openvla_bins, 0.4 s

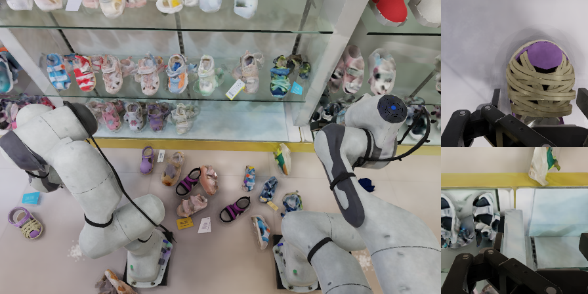R 384 -63 879, 1 7 100, -100 -3 1, 88. L -737 164 1188, -7 50 87, -65 64 -41, 87. Camera 1108, 0 -54 -84

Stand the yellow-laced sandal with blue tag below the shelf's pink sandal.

128 128 128 128 128 128 255 128 128 128 128 128 128 254
